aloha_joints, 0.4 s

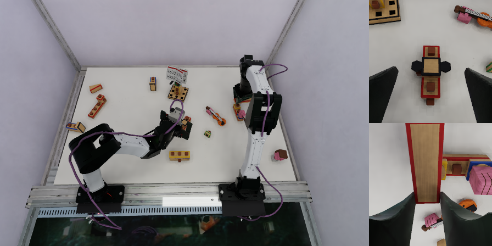R joints -5 131 116 -71 12 75, 455 -343 76, 7 -21 -97, -98 -17 -3, 31. L joints -57 105 44 45 -26 -8, 313 -49 91, 84 -47 -26, -49 -87 0, 87. Camera -154 -36 928, 48 -3 -88, -2 -100 2
[-0.994, 1.838, 0.760, 0.781, -0.459, -0.134, 0.99, -0.079, 2.281, 2.025, -1.233, 0.206, 1.315, 0.36]

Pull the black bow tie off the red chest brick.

[-0.994, 1.838, 0.760, 0.781, -0.459, -0.134, 1.00, -0.086, 2.279, 2.029, -1.268, 0.238, 1.317, 0.00]
